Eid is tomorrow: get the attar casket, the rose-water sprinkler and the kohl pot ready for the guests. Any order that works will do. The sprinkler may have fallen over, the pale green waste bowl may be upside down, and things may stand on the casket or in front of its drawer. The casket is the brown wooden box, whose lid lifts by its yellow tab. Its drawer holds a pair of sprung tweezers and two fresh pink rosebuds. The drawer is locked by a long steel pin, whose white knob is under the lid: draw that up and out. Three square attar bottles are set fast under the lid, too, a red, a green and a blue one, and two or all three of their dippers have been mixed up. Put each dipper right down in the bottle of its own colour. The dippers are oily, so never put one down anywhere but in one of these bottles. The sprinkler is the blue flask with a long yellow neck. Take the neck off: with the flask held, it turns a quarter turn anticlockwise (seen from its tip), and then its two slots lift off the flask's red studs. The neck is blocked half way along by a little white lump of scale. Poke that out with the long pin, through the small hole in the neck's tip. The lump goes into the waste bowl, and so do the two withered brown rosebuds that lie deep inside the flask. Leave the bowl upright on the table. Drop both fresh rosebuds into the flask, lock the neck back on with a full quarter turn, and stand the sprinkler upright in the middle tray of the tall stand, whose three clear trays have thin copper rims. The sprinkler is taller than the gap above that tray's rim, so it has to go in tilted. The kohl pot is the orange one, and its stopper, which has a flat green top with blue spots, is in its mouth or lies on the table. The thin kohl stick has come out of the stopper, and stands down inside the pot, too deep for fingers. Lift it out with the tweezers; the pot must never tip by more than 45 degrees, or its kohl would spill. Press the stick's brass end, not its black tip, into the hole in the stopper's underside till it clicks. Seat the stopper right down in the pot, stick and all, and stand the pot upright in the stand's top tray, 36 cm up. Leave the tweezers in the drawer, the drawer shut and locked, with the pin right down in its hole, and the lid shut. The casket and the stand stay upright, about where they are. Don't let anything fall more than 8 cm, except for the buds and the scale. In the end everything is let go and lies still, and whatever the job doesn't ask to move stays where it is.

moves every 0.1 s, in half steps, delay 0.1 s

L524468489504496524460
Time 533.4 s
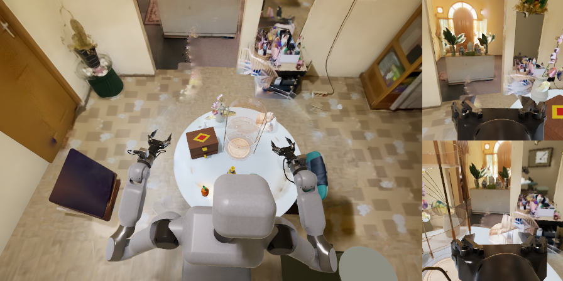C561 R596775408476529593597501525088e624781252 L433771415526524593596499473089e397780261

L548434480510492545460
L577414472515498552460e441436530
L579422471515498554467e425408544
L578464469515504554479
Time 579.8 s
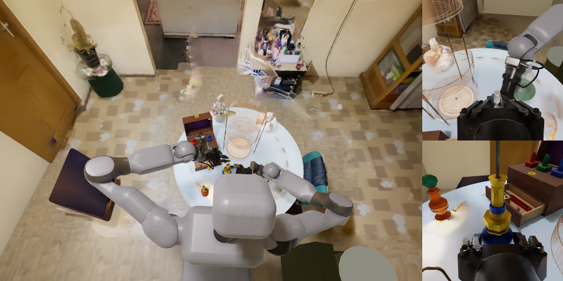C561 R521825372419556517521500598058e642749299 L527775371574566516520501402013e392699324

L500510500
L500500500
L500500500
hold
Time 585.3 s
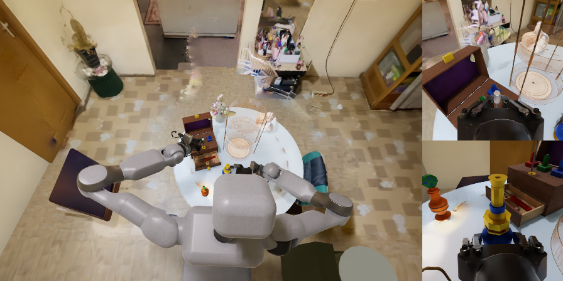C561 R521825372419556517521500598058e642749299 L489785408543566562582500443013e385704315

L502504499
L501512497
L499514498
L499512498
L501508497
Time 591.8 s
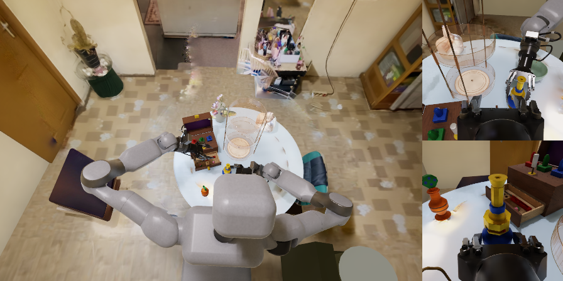C561 R521825372419556517521500598058e642749299 L507788385577563504504500400063e391705323

L538562469500556500500e562534588
L541560472500554500500
L541560472500554500500
L541560472502556499500
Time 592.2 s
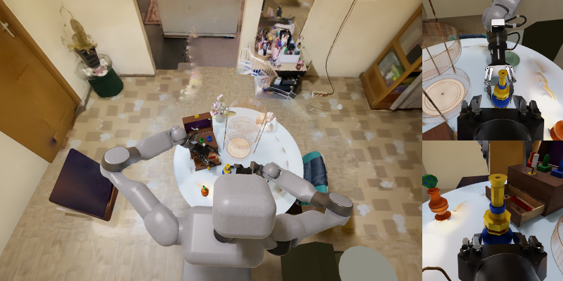C561 R521825372419556517521500598058e642749299 L515799377572563472463500407063e403710339

L523540487500532500500
L509514501500508500500e513520512
L498502507e495512498
hold
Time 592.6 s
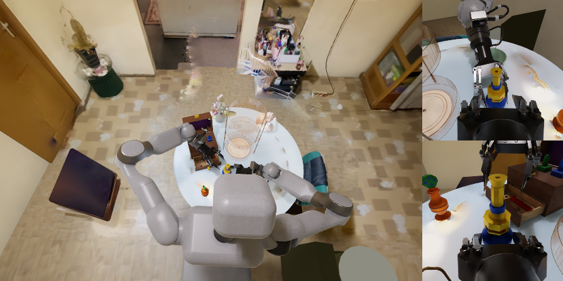C561 R521825372419556517521500598058e642749299 L518804375568563462451501413063e411714347

hold
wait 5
L511508494
L519516487500498500500
L525522480497496499500
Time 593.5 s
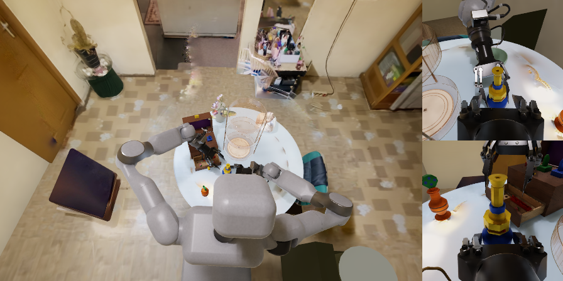C561 R521825372419556517521500598058e642749299 L520805375568563463452501413063e411715347

L523524477
L514516484
L512514487
L514516491
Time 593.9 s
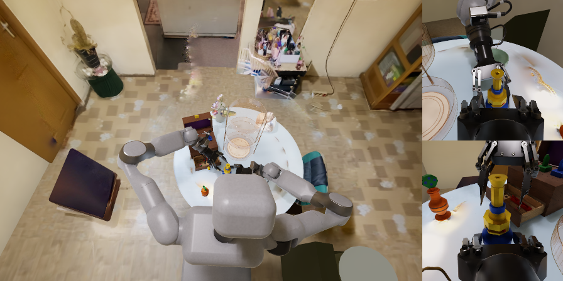C561 R521825372419556517521500598058e642749299 L523808372569562464453501412063e412717348

L514518486
L507512489
L505510492
L508510493
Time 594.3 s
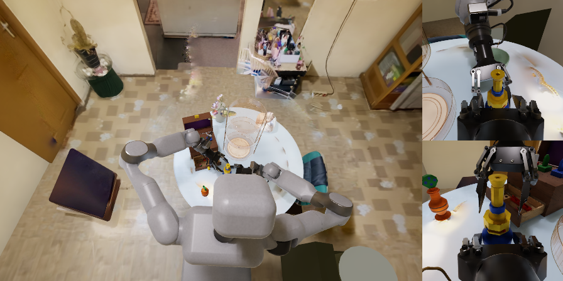C561 R521825372419556517521500598058e642749299 L526810371569562463453501412063e414718349

L509512490
L509514490
L509514490
L504508492
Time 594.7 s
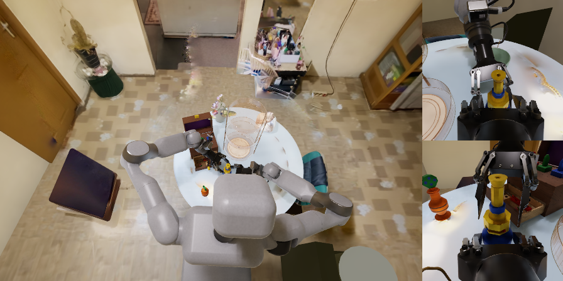C561 R521825372419556517521500598058e642749299 L528812370569562463453501412063e415718349

L500504494
L499504496
L499504498
hold
L497502499
hold
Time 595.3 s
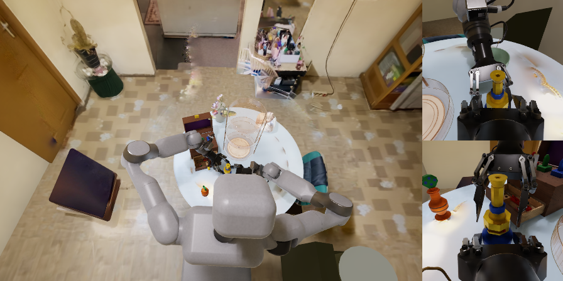C561 R521825372419556517521500598058e642749299 L528813369569562463452501412063e415719349

L499502498500500500460
L500500500500500500460
L500500500500500500460
L500500500500500500460
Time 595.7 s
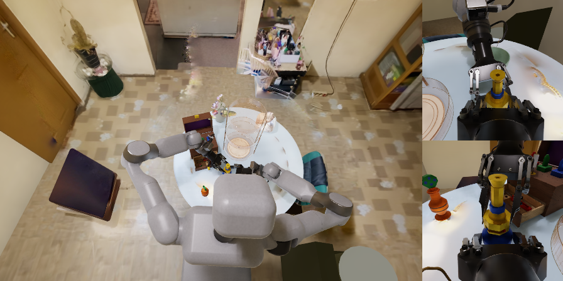C561 R521825372419556517521500598058e642749299 L528813369569562463453501412043e415719349

L500500500500500500460
L500500500500500500460
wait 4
L501500502500478500490
L501500504500458500490
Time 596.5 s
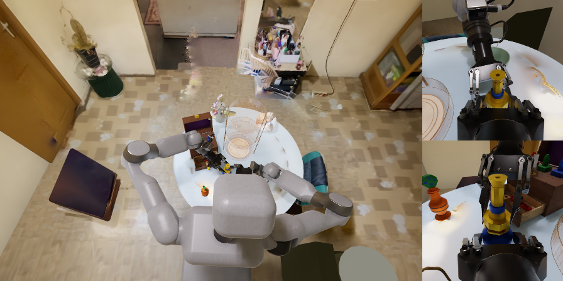C561 R521825372419556518521500598058e642749299 L528813370571563467458501409043e412719347

L499500498500450500490
L499500498500450500490
L499500498500452500490
L499500498498452501490e449526453
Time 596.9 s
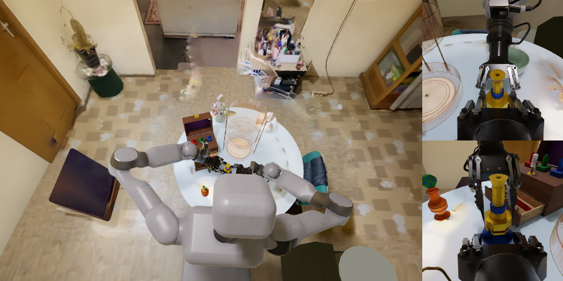C561 R522825373419556518521500598058e642749299 L529813371578563495493501400043e401720339

L497500499498452501490e456534454
L499498498500450500490
L497500497500450500490
L497500497500452500490
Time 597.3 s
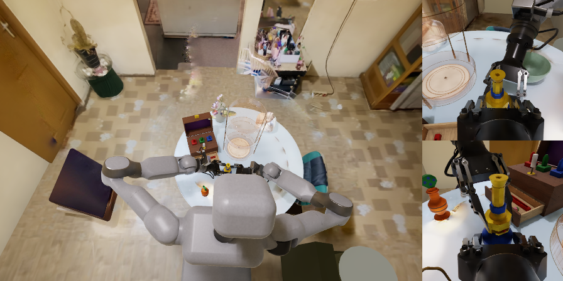C561 R521825373419556518521500598058e642749299 L528813372574563524530501404043e395725332

L497500499500452500490
L497500499499450498490e507554502
L497500499497450499490e519564512
L499500498497452499490
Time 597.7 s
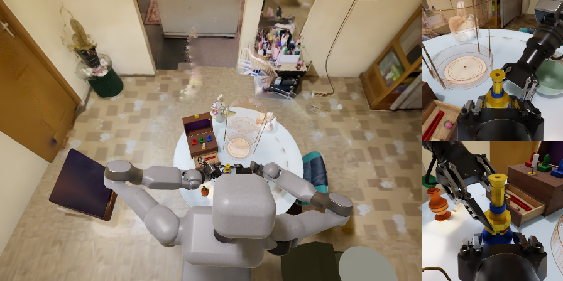C561 R521825372419556517521500598058e642749299 L527813373561563548562500421043e397735333

L500500500500452500490
L498500501500450500490
L502500499500472500490
L504500499500494500490e510524498
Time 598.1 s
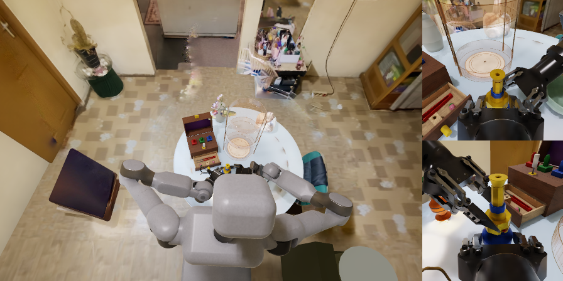C561 R521825372419555517521500598058e642749299 L526813373543563565582501443043e405745338

Le497512492
hold
hold
hold
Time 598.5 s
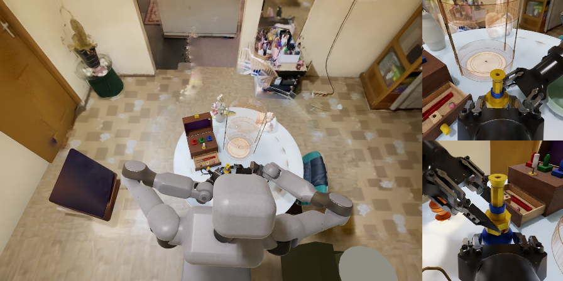C561 R521825372419556517521500598058e642749299 L527813373544563564582501443043e407748339

L500500500499492498490
L498500501499486498490
L500500500500486500490
L498500501500486500490
L498500501500486500490
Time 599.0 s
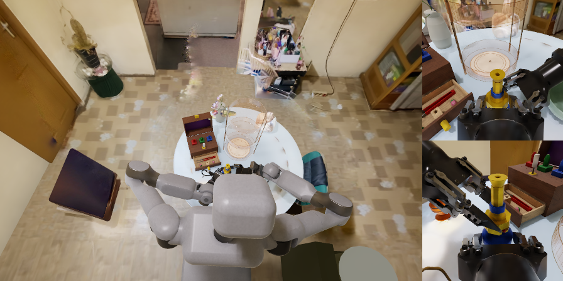C561 R521825372419556517521500598058e642749299 L526813373537563568587501451043e411752340

L500502500500486500490
L500502500500484500490
L500500500500500500490
L500500500500500500490
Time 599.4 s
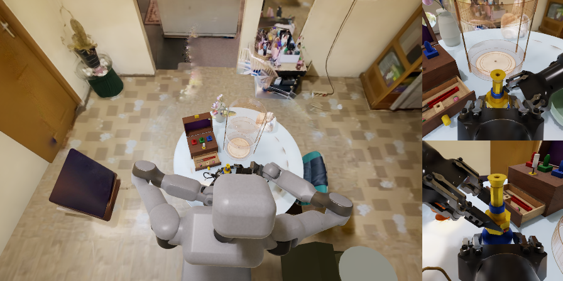C561 R521825372419556517521500598058e642749299 L526813373533562571590501457043e415755342

hold
hold
hold
L499500498500506500490
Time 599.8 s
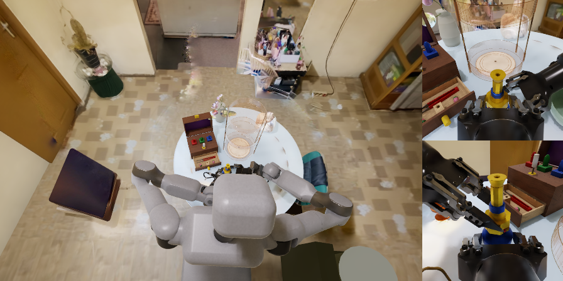C561 R521825372419556517521500598058e642749299 L526813373532562571591501458043e414755342

L499500498500512500490
L500494500500508500490
L498488501
L498484501
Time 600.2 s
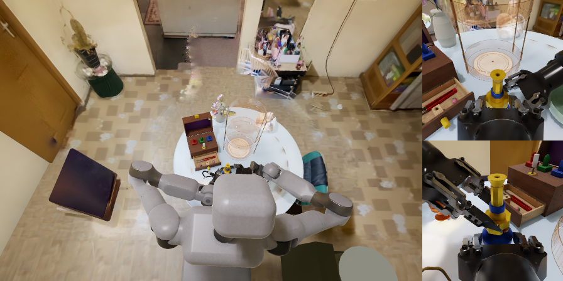C561 R521825372419555517521500598058e642749299 L526813373535563569589501454043e412753341

L500480500
L501478502
L501480502
L501480502
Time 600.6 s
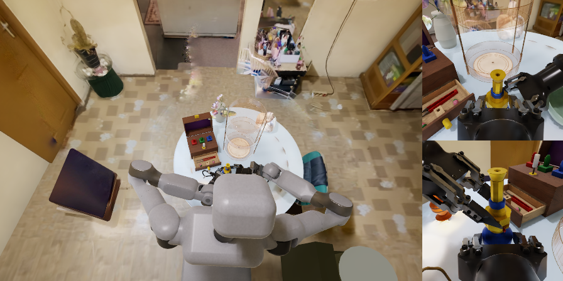C561 R521825372419555517521500598058e642749299 L526810373535563569589501454043e412752341

L501480502
L501480502
L500480500
L501480502
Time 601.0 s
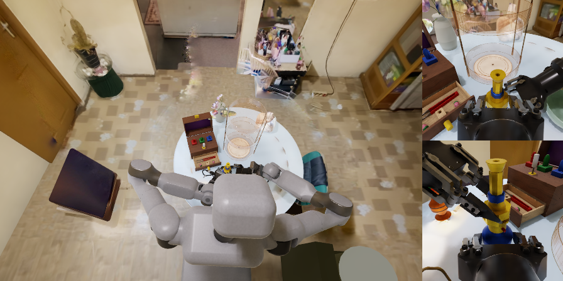C561 R521825372419555517521500598058e642749299 L526807373535563569589501454043e412751342

L501480504
L501486504
L501490502
L501494502
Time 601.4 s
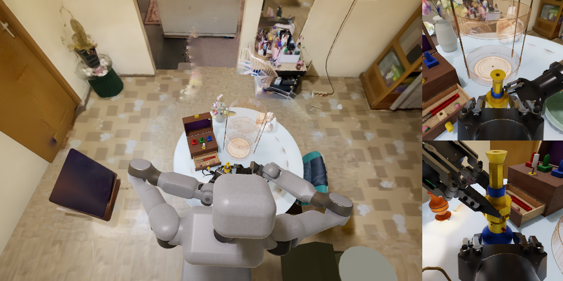C561 R521825372419555517521500598058e642749299 L526806373535563569589501454043e412750342

L501494502
L501496502
L501496502
L501496502
L501496502
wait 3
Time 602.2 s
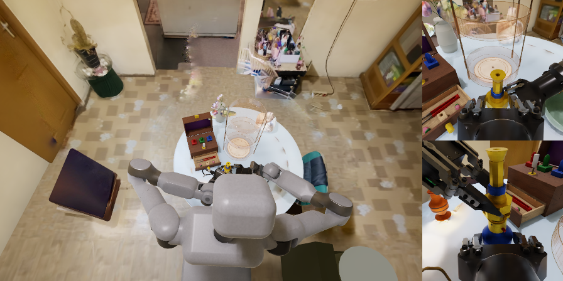C561 R521825372419555517521500598058e642749299 L526805373536562570589501454043e412749342

L493480488
L486460473
L500442500
L514438533
L525434568
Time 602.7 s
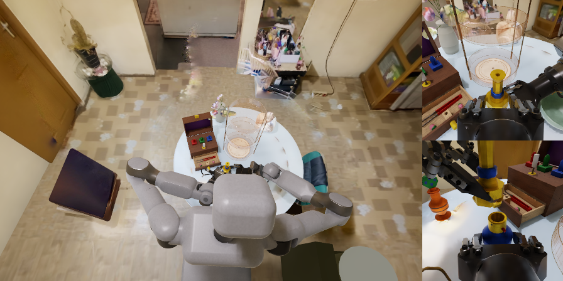C561 R521825372419555517521500598058e642749299 L525796373535563569589501453043e412746343

L531440578
R502478499 L520464555
R504456501501500497490 L506484523
R538424495518496491490 Le502478506
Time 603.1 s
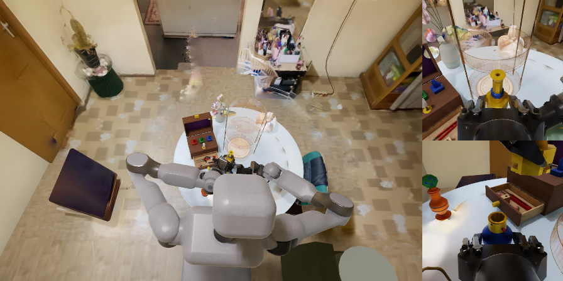C561 R523822372420557518522500598058e644745296 L529788383536562570589501454043e414740347

R570408487533494486490 Le503472508
R594412485540494481490
R589414481543492482490
R599432479546492479490
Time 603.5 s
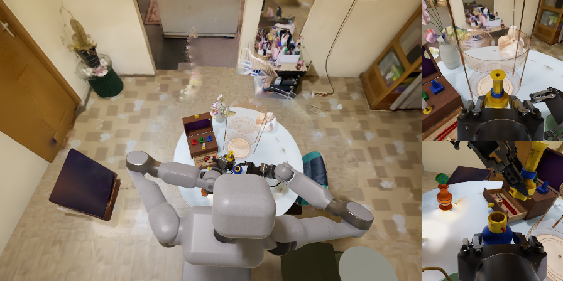C561 R542806370427561530516472595058e649730280 L529788383536562570589501454043e414737347

R607448478547494477490 Le502474506
R613466478547494477490 Le503470508
R614478475547494477490
R566492482525496487490
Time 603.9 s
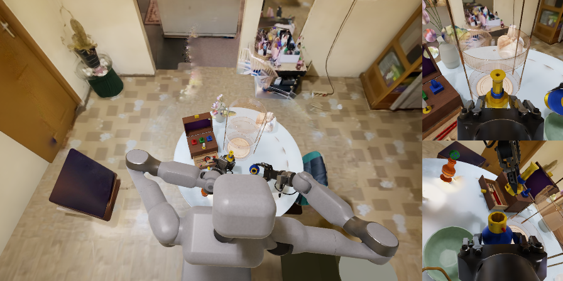C561 R566798367436559549503438578058e650714261 L529788383536562570589501454043e414735348

R513498489e495476493
R489496498e501490508
R493498498
R496498499
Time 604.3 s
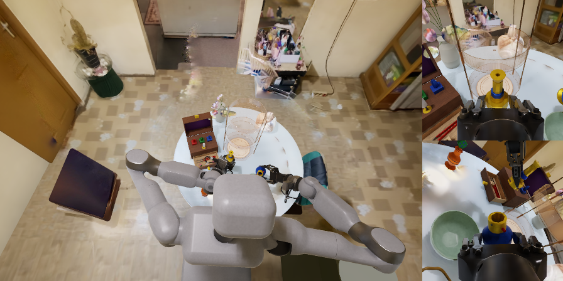C561 R569798366437559550502436577058e648708257 L529788383536562570589501454043e414735348

R496496499
R496498499
R496498499
hold
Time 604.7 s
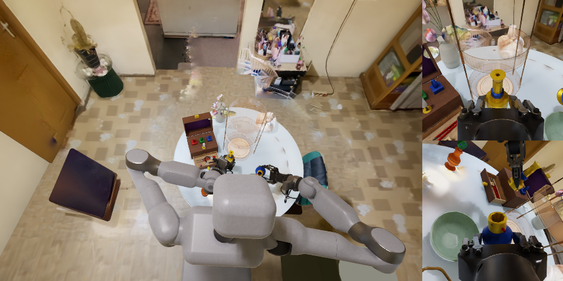C561 R568798366436559550502436577058e648708257 L529788383536562570589501454043e414734348

hold
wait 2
R495502508519486495490
R489504517538472488490
R489514517542468487490
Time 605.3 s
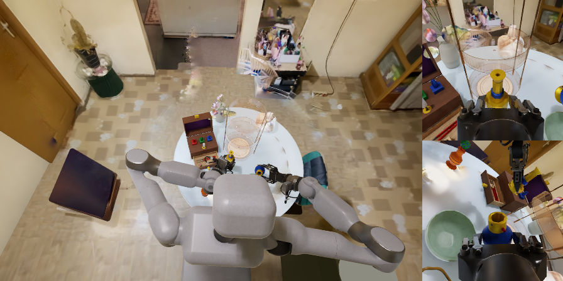C561 R566797367433554551491426566058e649710259 L529788383536562570589501454043e414734348

R490512519545468488490
R492512518545470488490
R494514517544470486490
R491506512546474485490
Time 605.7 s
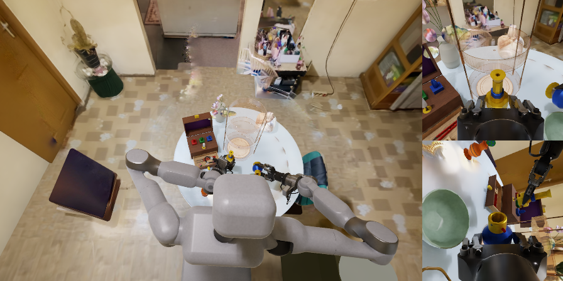C561 R563799371425543551471410533058e650715264 L529788383536562570589501454043e414734348

R492498507548478487490
R490494502550480486490
R489492500550480484490
R489490500550480486490
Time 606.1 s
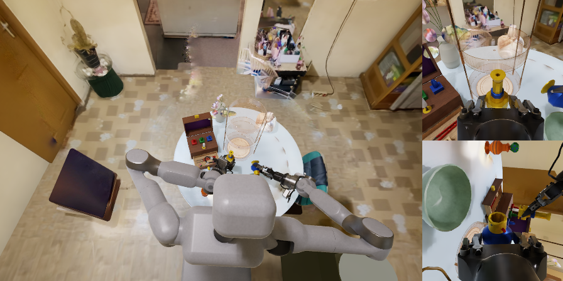C561 R561797371421532552458409493058e651719267 L529788383536562570589501454043e414734348

R489488500553480487490
R493484492552486492490
R495476487554490497490
R495474481556490501490
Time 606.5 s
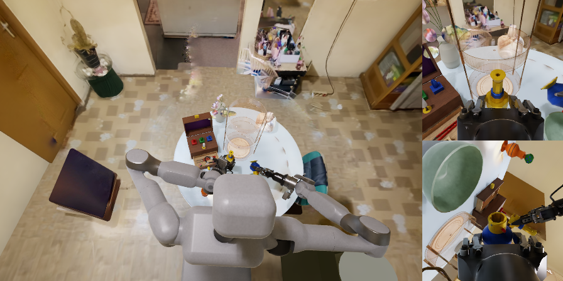C561 R559791370416515553456423453058e651721269 L529788383536562570589501454043e414734348

R496476478554490502490
R500472477556492503490
R502468476556496503490
R503468473555500504490
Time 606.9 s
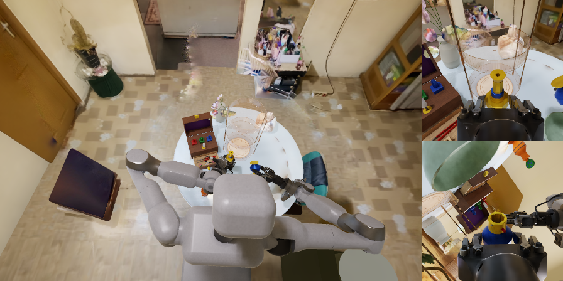C561 R558784366413491549461449423058e651726272 L529788383536562570589501454043e414734348

R506462470557504505490
R510462469557506505490
R508470480542506504490e483596417
R519460472555510505490e458646373
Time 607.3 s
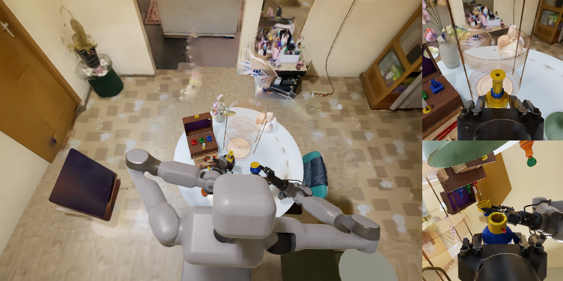C561 R555778361413476543465470411058e649735269 L529788383536562570589501454043e414734348

R532472476544512503490e461616387
R541484485530514500490e469576409
R537498497514512497490e483532447
R513502502
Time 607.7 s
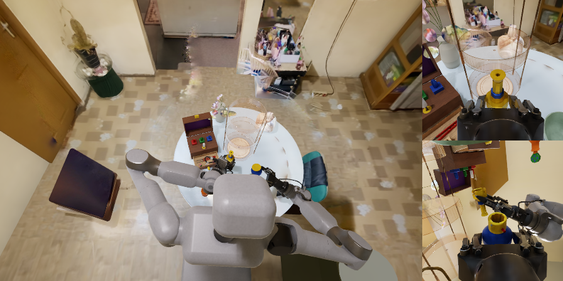C561 R559775358415467541461487409058e646748258 L529788383536562570589501454043e414734348

hold
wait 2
R500524517471500498490
R497546533442498493490
R493554532431494493490e519440523
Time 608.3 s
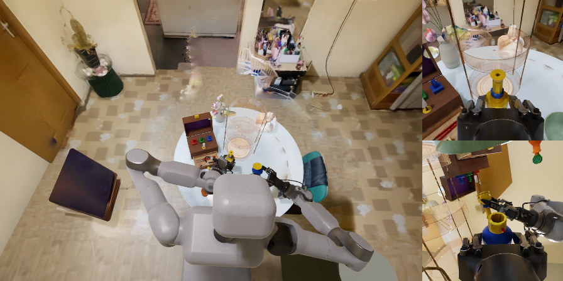C561 R559780363415478547460469414058e647744258 L529788383536562570589501454043e414734348

R489552529431494493490e513454523
R495546527434500494490
R501536525437506495490
R501538519435510496490
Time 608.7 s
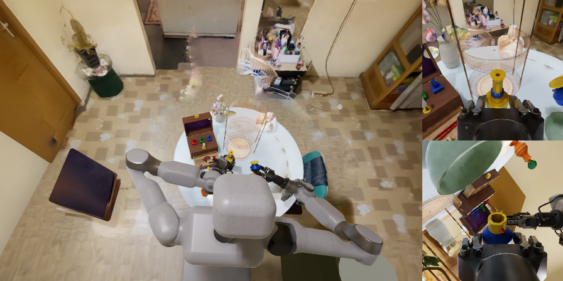C561 R559790369415506552458432440058e650730264 L529788383536562570589501454043e414734348

R500538517433510497490
R494510500478502499490
R494482489524494502490
R494472479548490504490
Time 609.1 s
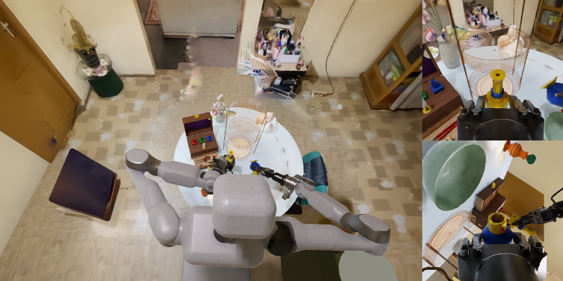C561 R558792370416516552457423453058e650723268 L529788383536562570589501454043e414734348

R499466479561490503490
R500458477565494504490
R504454475568500505490
R506450470569502507490
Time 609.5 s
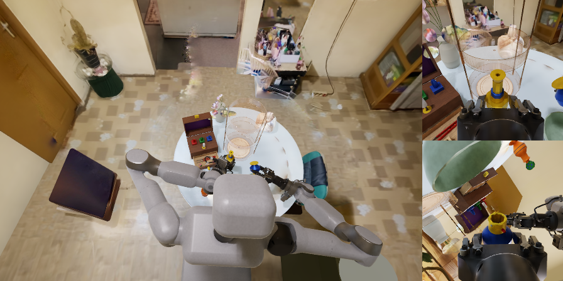C561 R558784364413489548461453421058e648739260 L529788383536562570589501454043e414734348

R510446469569504507490
R509460478551506505490
R507472485536504504490e464574460
R504484492518502502490e472554470
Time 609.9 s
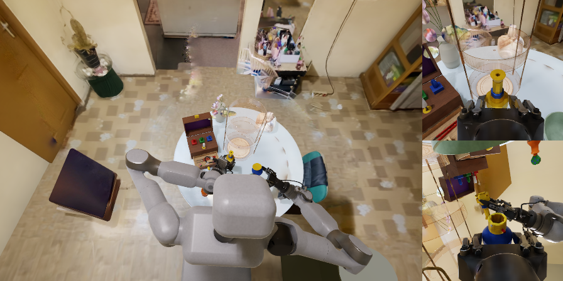C561 R558775358415468541462485409058e644751253 L529788383536562570589501454043e414734348

R505494502505504502490
hold
hold
hold
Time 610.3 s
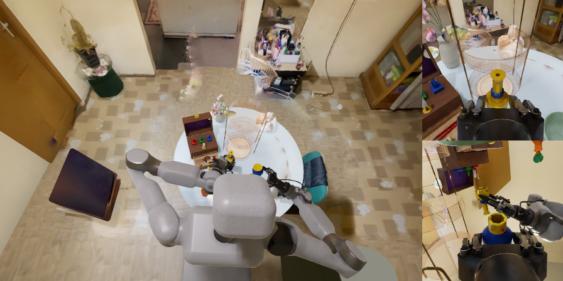C561 R559775358416467542460487409058e639758248 L529788383536562570589501454043e414734348

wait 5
R505486496510514505490
R510472492521528510490
R509468484525530510490e431568416
R510466486527530509490e390604404
R510468486531530504490
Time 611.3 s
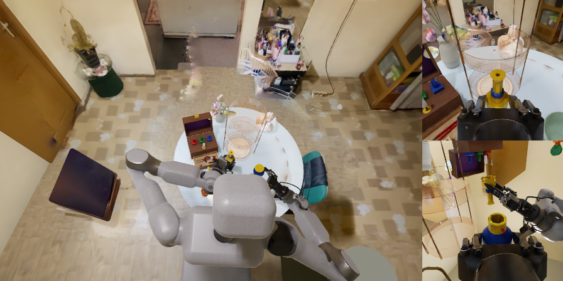C561 R561769356428454551443499418058e628768238 L529788383536562570589501454043e414734348

R502474482533526497490
R496484482533524486490e355594457
R493492486531522480490e344590476
R501492496519514489490
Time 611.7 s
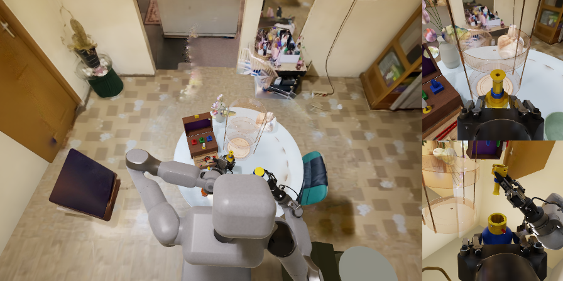C561 R559767352431448551431523431058e605784227 L529788383536562570589501454043e414734348

R504494501506506498490
hold
hold
hold
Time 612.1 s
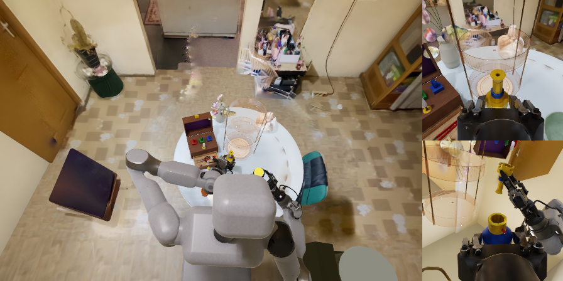C561 R559766352432448552430525433058e598788227 L529788383536562570589501454043e414734348

hold
R503512514477484506490
R506526528451466511490
R505534532442460510490e584470533
R503536531442462510490e581468543
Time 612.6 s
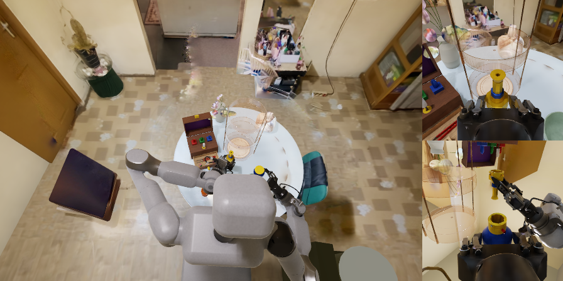C561 R560771357426458552443499418058e608784230 L529788383536562570589501454043e414734348

R496544531440470505490
R493556532437476495490
R488560530435480490490
R486560531435482490490e581432547
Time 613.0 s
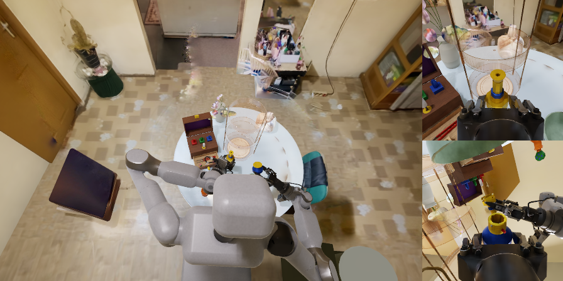C561 R559782364416483552458459419058e623775237 L529788383536562570589501454043e414734348

R491550527434492494490e569434537
R497546522432500495490
R499540515433506497490
R502534518433510497490
